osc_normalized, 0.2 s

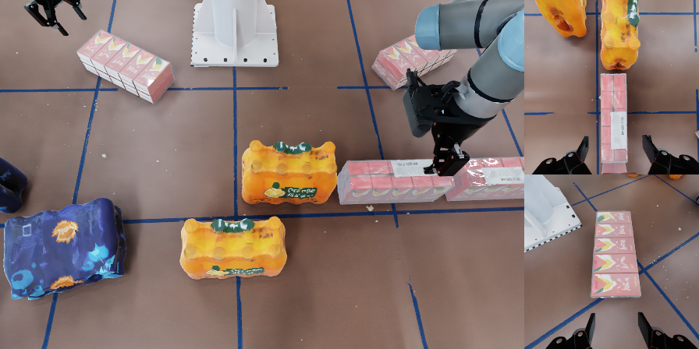R 60 -441 104, 20 32 -93, 84 -54 -1, 69. L 543 375 201, 0 -1 -100, -100 1 0, 88. Camera 852 -4 791, -42 7 -90, 6 100 5

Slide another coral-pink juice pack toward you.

[0.002, -0.004, -0.070, 0.000, 0.000, 0.000, -0.59, 0.000, 0.000, 0.000, 0.000, 0.000, 0.000, -1.00]
